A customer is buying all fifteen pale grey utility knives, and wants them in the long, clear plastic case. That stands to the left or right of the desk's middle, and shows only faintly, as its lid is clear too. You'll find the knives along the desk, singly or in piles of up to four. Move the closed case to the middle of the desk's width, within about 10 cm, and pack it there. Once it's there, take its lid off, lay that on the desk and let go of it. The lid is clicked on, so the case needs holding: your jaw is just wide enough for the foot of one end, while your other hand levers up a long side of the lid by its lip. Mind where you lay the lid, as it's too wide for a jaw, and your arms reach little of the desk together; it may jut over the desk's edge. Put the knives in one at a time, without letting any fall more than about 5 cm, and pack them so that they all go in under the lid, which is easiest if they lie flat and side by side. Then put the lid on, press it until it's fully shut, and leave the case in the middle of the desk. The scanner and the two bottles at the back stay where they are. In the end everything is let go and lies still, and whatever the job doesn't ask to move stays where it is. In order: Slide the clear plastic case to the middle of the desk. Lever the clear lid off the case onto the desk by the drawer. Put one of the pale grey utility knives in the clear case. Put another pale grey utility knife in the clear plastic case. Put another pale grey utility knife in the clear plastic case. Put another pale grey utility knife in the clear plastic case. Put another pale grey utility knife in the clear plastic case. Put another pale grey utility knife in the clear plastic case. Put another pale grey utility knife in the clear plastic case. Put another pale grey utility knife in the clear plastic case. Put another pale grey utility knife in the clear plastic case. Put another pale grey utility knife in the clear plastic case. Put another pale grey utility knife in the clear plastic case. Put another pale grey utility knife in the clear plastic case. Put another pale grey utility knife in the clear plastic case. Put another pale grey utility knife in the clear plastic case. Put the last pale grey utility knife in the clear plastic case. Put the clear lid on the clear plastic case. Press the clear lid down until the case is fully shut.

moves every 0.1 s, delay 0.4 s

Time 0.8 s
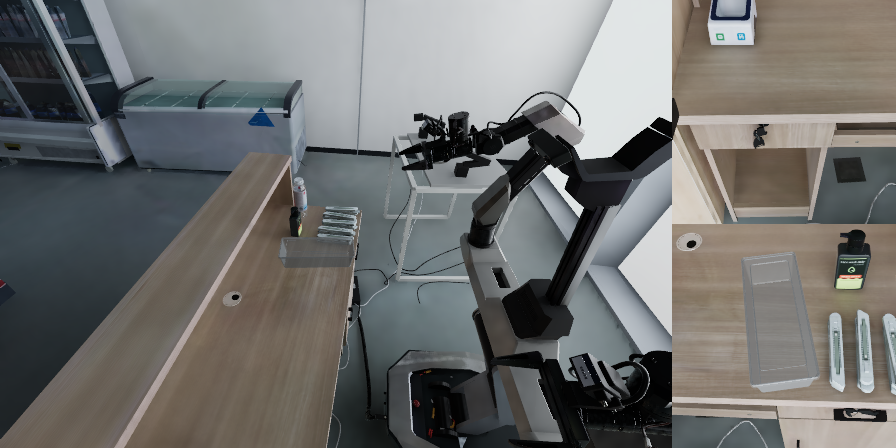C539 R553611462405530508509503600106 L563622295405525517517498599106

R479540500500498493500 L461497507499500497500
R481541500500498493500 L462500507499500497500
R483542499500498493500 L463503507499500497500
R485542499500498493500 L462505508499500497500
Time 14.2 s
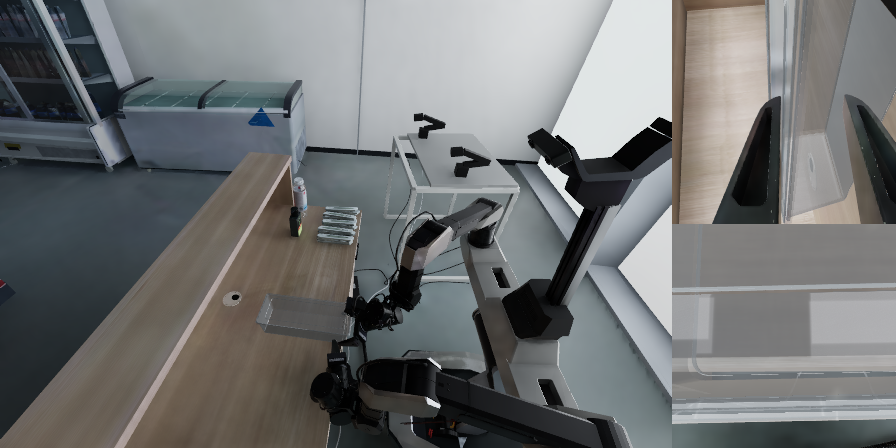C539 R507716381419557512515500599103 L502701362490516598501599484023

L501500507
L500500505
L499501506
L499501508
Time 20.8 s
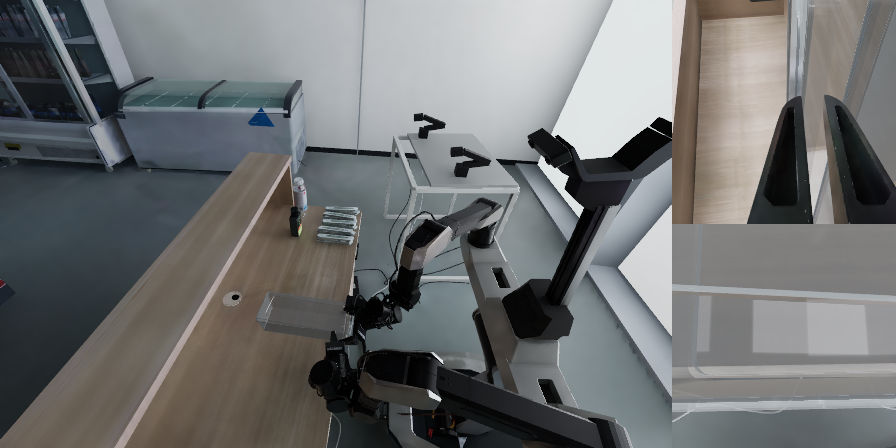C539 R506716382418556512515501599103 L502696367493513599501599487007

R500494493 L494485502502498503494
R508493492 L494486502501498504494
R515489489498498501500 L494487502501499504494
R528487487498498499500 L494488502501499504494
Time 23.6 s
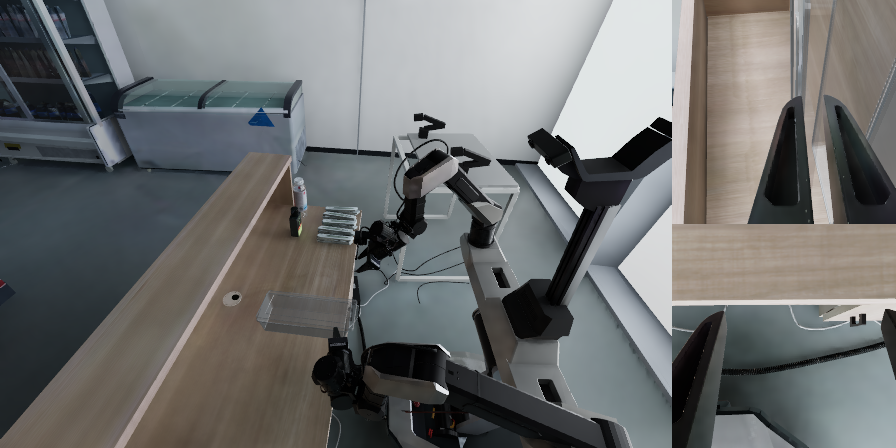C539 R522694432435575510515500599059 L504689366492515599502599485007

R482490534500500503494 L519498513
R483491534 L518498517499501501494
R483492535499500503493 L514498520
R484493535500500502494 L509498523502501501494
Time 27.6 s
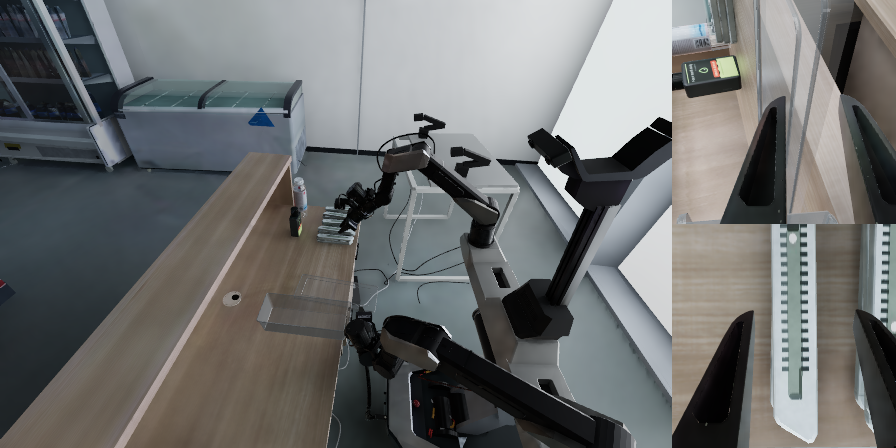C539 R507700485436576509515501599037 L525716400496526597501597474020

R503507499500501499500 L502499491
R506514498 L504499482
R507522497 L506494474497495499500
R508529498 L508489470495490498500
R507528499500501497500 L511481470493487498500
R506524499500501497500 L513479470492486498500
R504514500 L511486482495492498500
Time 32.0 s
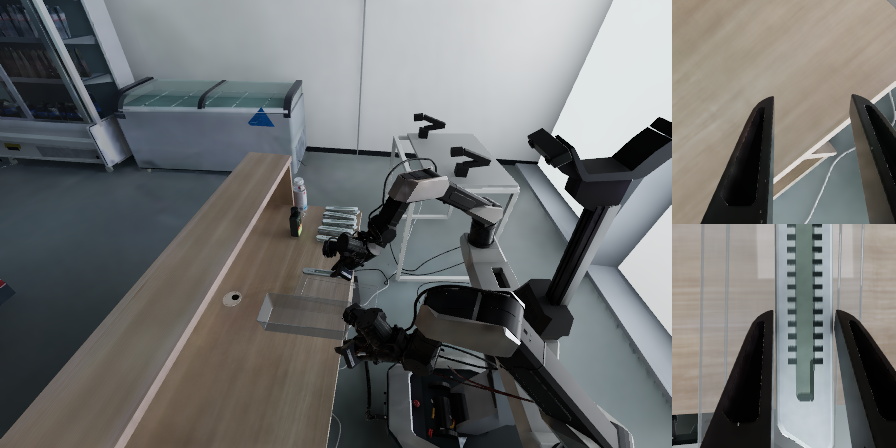C539 R500692416440577520516488598022 L505685349436566539568525570028

R496502469501500500490 L485494482506482497505
R497505474 L486495481505483497500
R497507478501499500490 L488495483505485498500
R499507486 L491495488504489499500
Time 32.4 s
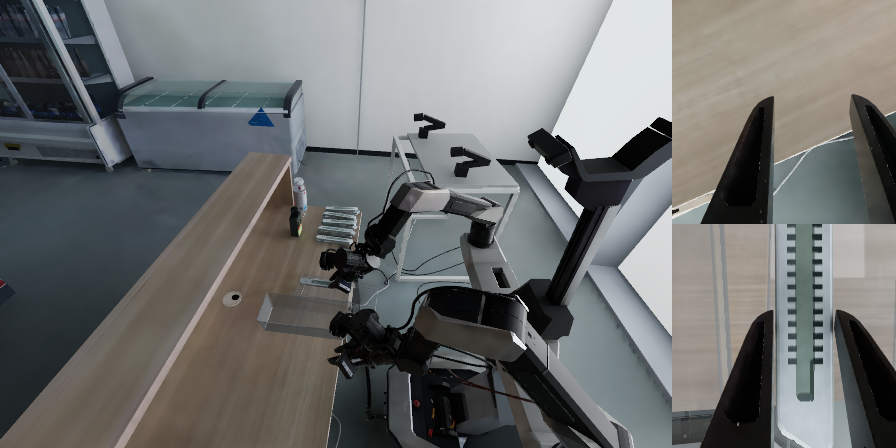C539 R498691406440577522516485598022 L501684343433569529552515584028

R499506490 L491499492502493499500
R499505493 L491502494502495499500
R498503494 L490503494502495500500
R499503495 L493506494501495499500
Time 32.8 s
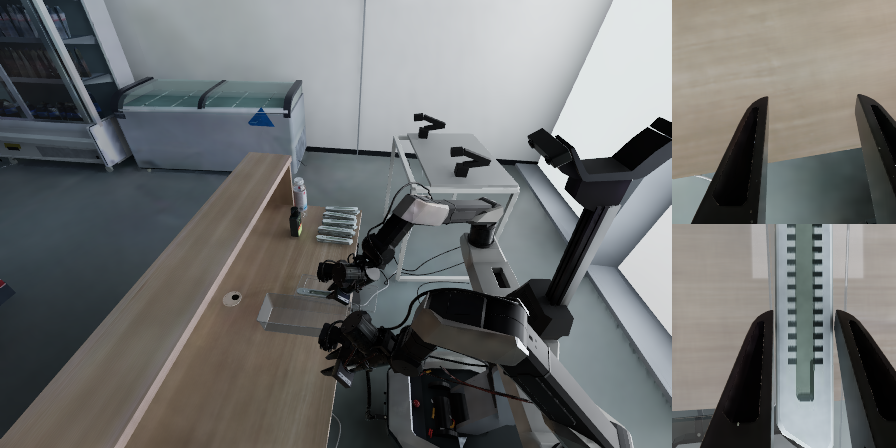C539 R497692396440577522515484597022 L496683336431570518529504596033

R499503495 L494505495501496499500
R499502495 L493504496501496500500
R499502494 L492504495501496500500
R499501496 L495503497
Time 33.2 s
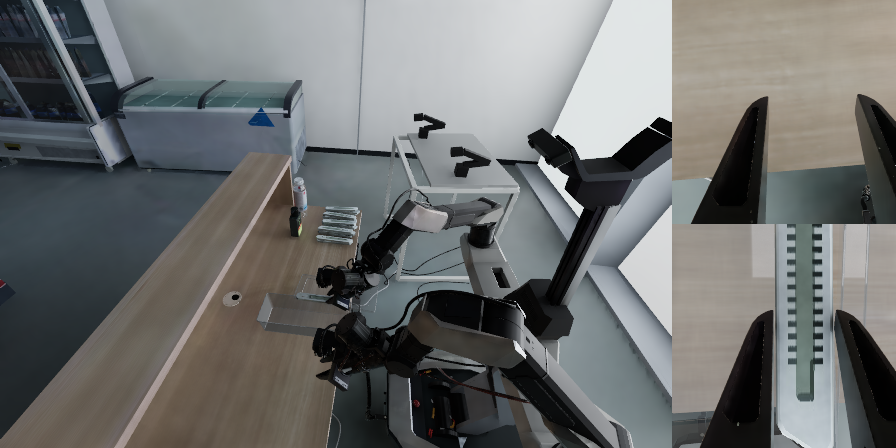C539 R497694393440577523515483597022 L493684334430570515522501598033

R500500498 L497501497
L498499498
R500498500 L498499499
R500498500 L499499499
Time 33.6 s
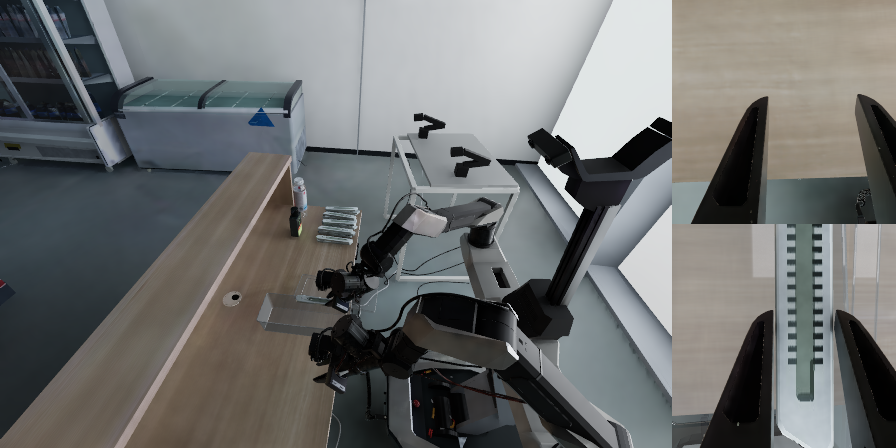C539 R497695392440577523515483597022 L491685333430570512517500598033

R500498500 L499499499
hold
hold
hold
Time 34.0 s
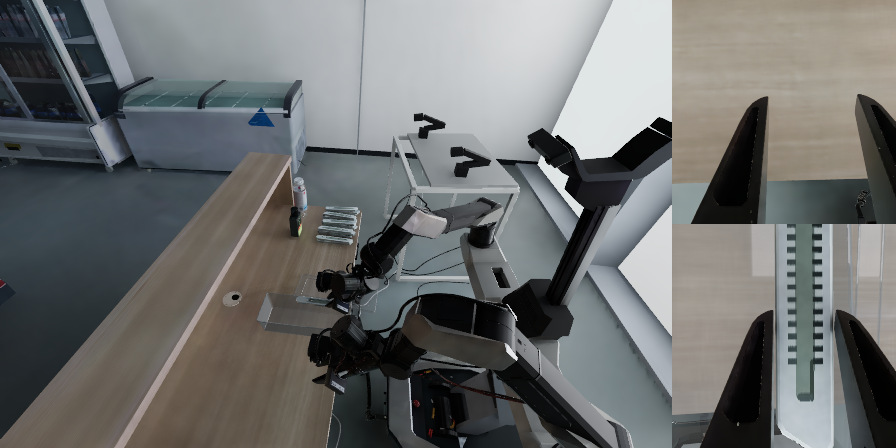C539 R497696392441577523515483597022 L491686333430570512517500599033

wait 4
R499508501500499499490
R500517502
R500528503
R502538504501499497490
R503537505501499497490
R502532506
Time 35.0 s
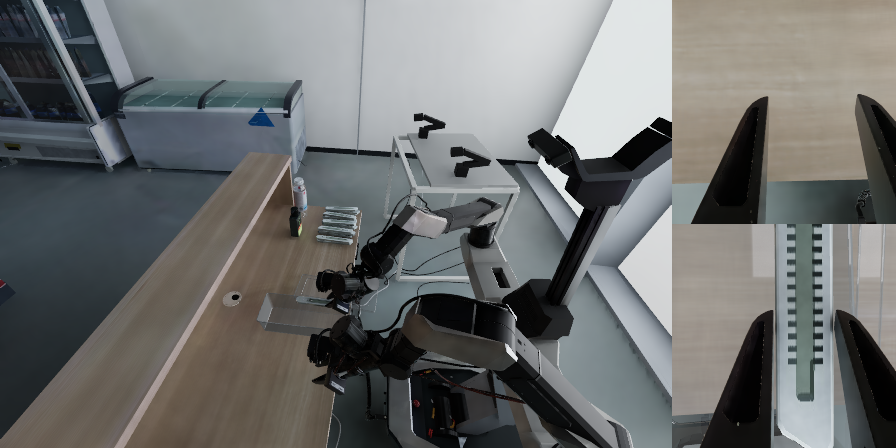C539 R496696391440577522515484597022 L491686332430571512517500599033

R501519505501500498514
R500510503501500499505
R499504502
R499502502
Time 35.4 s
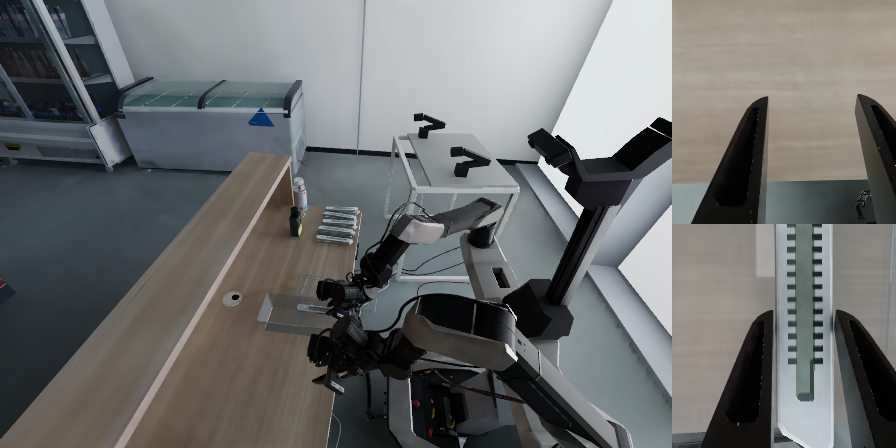C539 R497707391440577522514484598022 L491685332430571512517500599033

R500502503
R500502503
R500502503
R500485502
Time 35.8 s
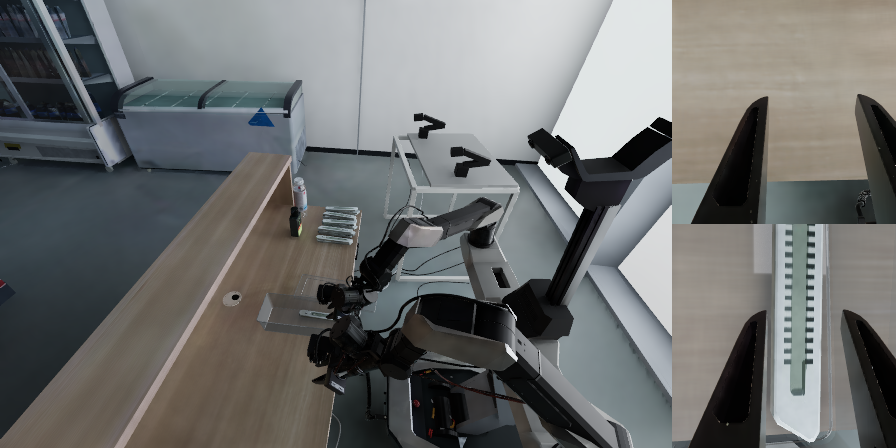C539 R497709391441578522514483598027 L491685332430571512517500599033

R500467501
R499453505
R497448509498500502500
R500464522497500502500
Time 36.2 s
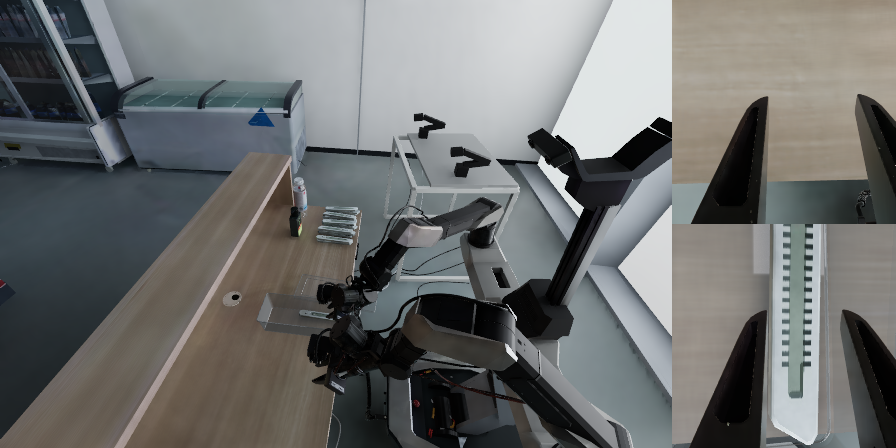C539 R497710392441577522514483598027 L491685332430571512517500599033

R500480534497500502500
R502491530
R503494531498502500500
R503496532
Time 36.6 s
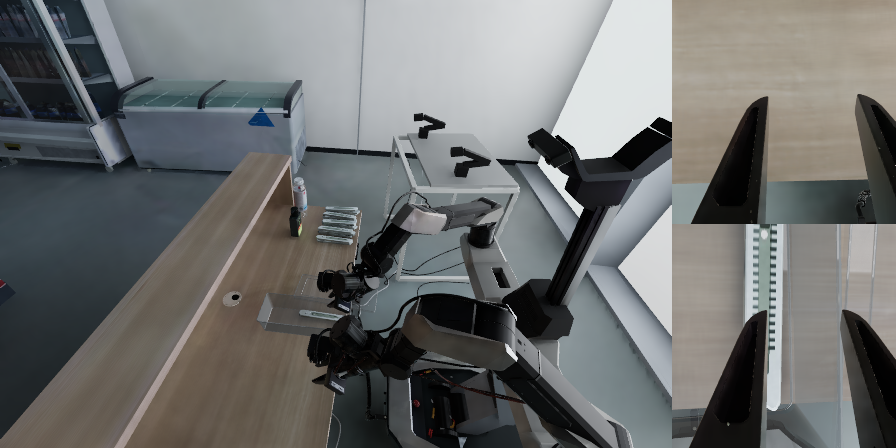C539 R498697394441578522513483598027 L491685332430571512517500599033

R504496536498501501500
R502494540498502502500
R504495539498501501500
R504495537498501501500
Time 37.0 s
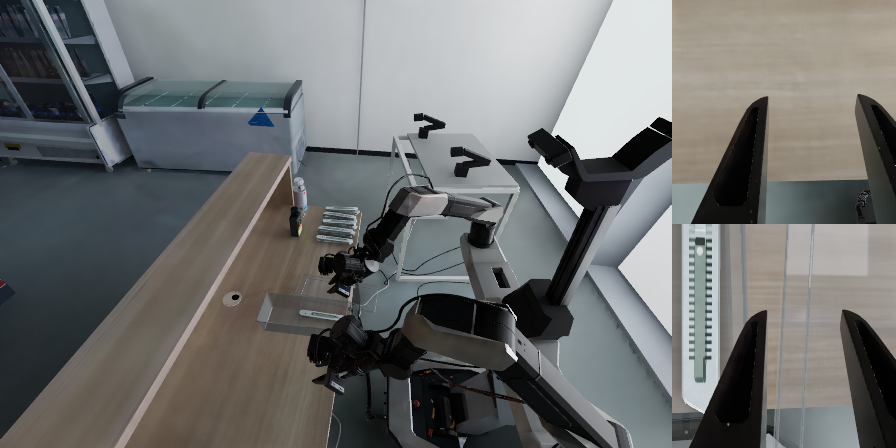C539 R498694405441578520513485598027 L491685332430571512517500599033

R503495539498501501504
R503496540497501501500
R503497539498501501500
R504497540498501501500
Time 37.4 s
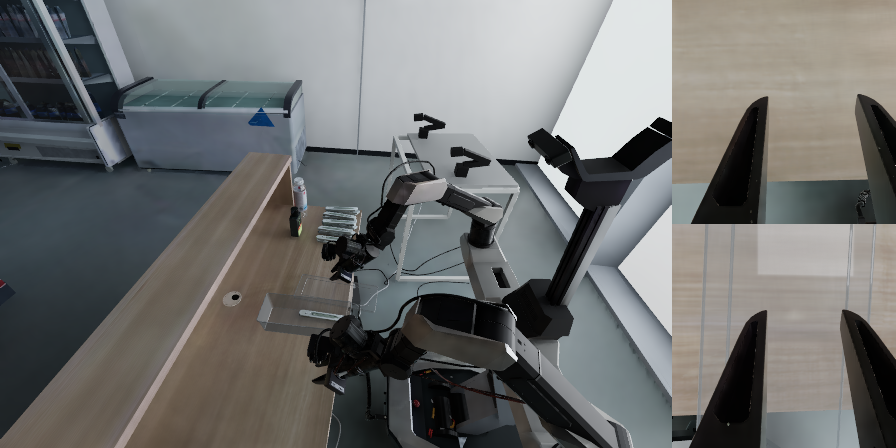C539 R500694419440578518514488598027 L491685332430571512517500599033

R504497539498501501500
R504497539498502501500
R504497539498502502500
R504497539498501501500
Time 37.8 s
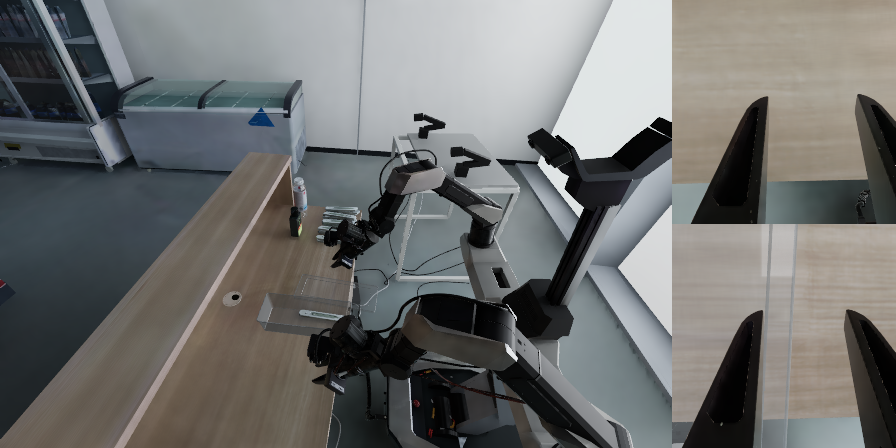C539 R500694431439578516514491599030 L491685332430571512517500599033

R504498538498501501500
R503497539
R505498540498501501500
R505498539498502501500
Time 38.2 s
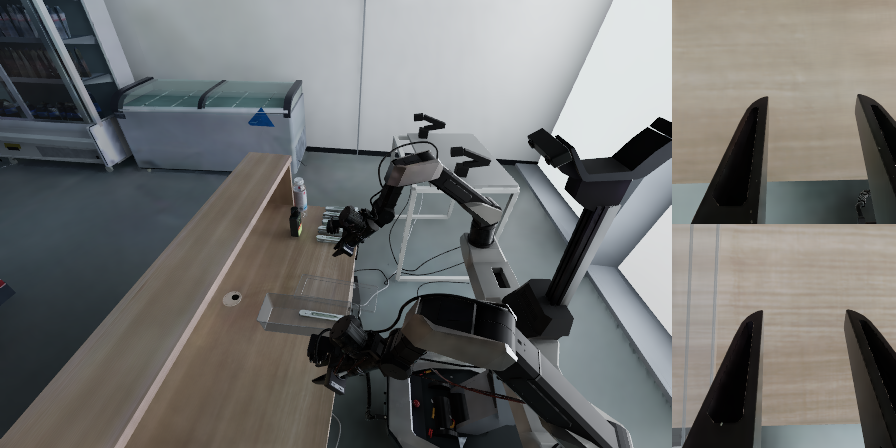C539 R502694447438578513514494599030 L491685332430571512517500599033

R505499540498502501505
R504500538498501501505
R504501536
R503501525
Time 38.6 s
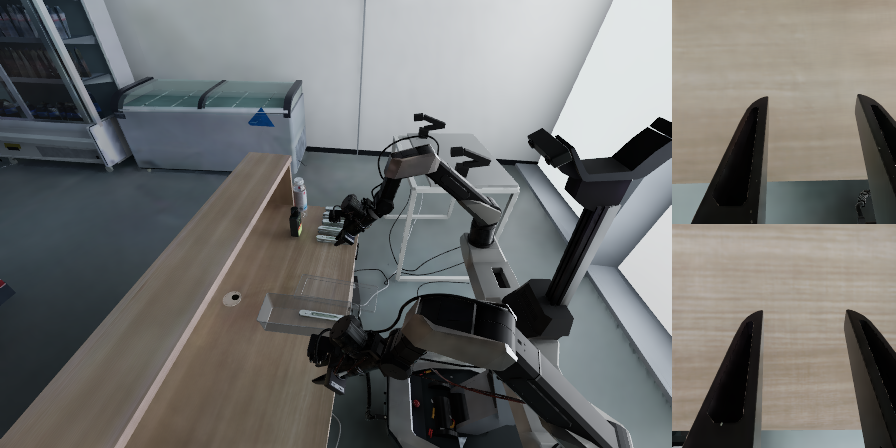C539 R503694461438577511514497599030 L491685332430571512517500599033

R503505518
R502508514
R503509514499500500500
R503510513
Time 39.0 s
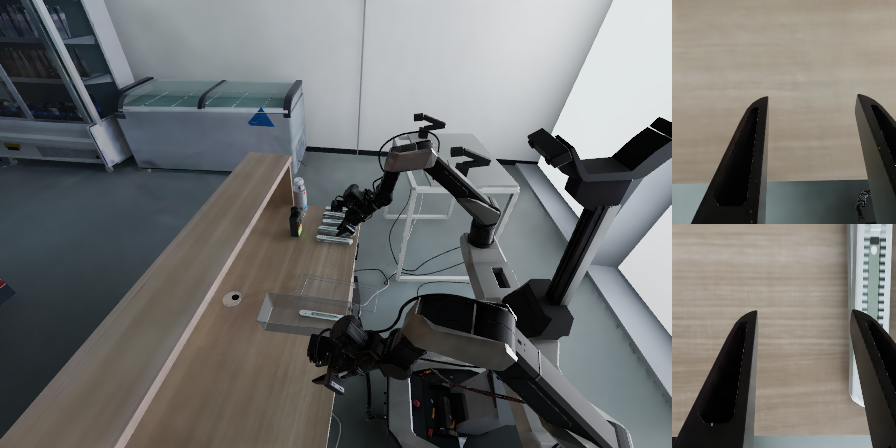C539 R505694474437577510515499599034 L491685332430571512517500599033

R502507511
R502506509
R501505508
R501505507
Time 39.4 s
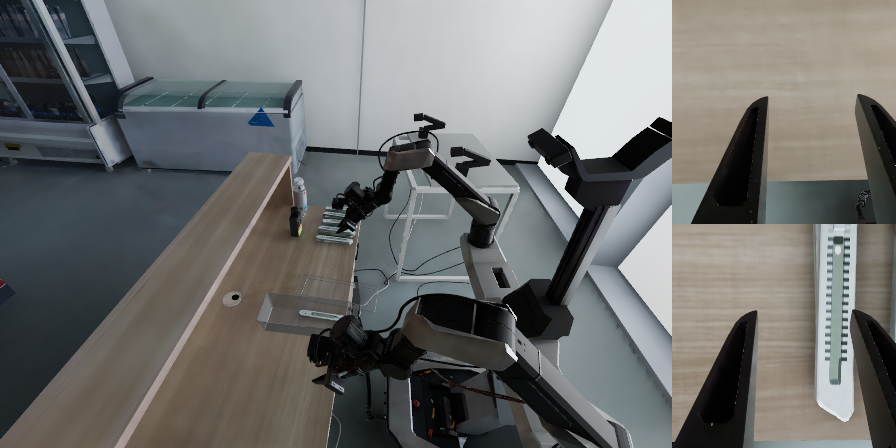C539 R505695479437577510515500599034 L491685332430571512517500599033

R501505507
R501504506
R500502504
hold
